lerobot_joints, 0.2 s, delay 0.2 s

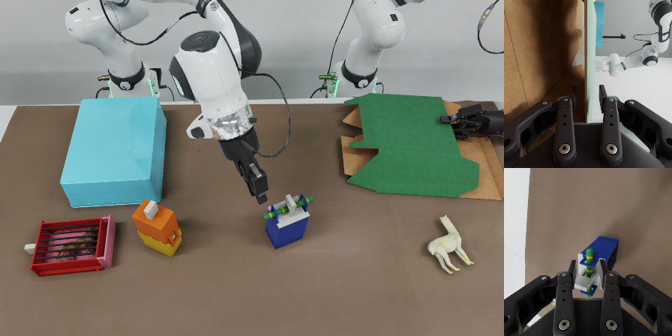R joints 38 19 -6 -100 10 143 93, 623 13 202, 33 29 -90, -84 -35 -42, 35. L joints 95 47 -47 -113 -15 77 50, 306 586 72, -10 -99 -10, 0 -10 100, 34. Camera 1052 -30 889, -59 4 -81, 4 100 2
{"right_j1.pos": 37.8, "right_j2.pos": 18.6, "right_j3.pos": -6.5, "right_j4.pos": -99.6, "right_j5.pos": 10.2, "right_j6.pos": 143.3, "right_j7.pos": 92.8, "right_grip.pos": 40, "left_j1.pos": 95.1, "left_j2.pos": 47.4, "left_j3.pos": -47.4, "left_j4.pos": -113.0, "left_j5.pos": -15.2, "left_j6.pos": 76.7, "left_j7.pos": 49.7, "left_grip.pos": 39}

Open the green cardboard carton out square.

{"right_j1.pos": 37.8, "right_j2.pos": 18.6, "right_j3.pos": -6.5, "right_j4.pos": -99.6, "right_j5.pos": 10.2, "right_j6.pos": 143.3, "right_j7.pos": 92.8, "right_grip.pos": 39, "left_j1.pos": 95.1, "left_j2.pos": 47.0, "left_j3.pos": -47.4, "left_j4.pos": -113.3, "left_j5.pos": -15.4, "left_j6.pos": 76.8, "left_j7.pos": 49.8, "left_grip.pos": 35}
